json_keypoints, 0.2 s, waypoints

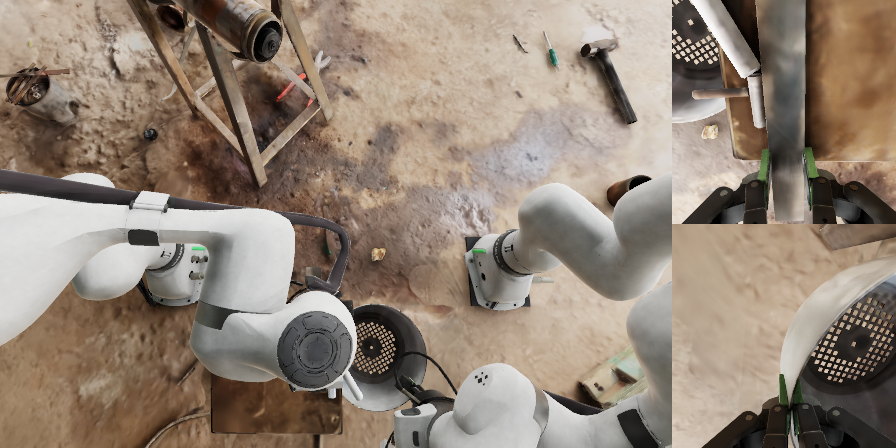R -310 -168 180, 5 8 -100, 63 77 10, 6. L -131 44 285, 5 7 -100, -8 99 7, 32. Camera -94 -1 917, 20 1 -98, 1 -100 -1
{"right": {"points": [-316.3, -177.6, 299.7, -317.9, -178.3, 179.0, -301.5, -158.1, 181.5]}, "left": {"points": [-137.8, 35.2, 404.3, -133.4, 69.5, 286.6, -129.4, 18.3, 283.1]}}

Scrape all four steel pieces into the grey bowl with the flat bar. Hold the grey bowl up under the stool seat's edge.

{"right": {"points": [-316.4, -177.5, 299.8, -316.1, -176.0, 179.4, -303.4, -160.4, 181.3]}, "left": {"points": [-140.6, 1.1, 398.7, -137.0, 19.1, 279.7, -134.4, -1.1, 278.5]}}
